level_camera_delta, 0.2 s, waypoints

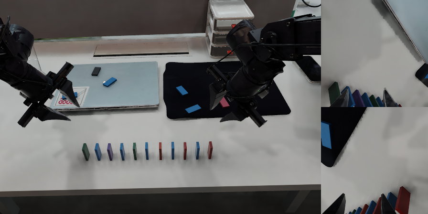R 130 432 447, -33 92 21, 57 37 -73, 36. L -231 420 452, 40 89 21, 57 -43 70, 36. Camera 520, -2 68 74, 100 3 0

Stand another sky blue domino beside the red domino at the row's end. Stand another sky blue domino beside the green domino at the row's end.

R496496522516485491501 L499495525516515510501
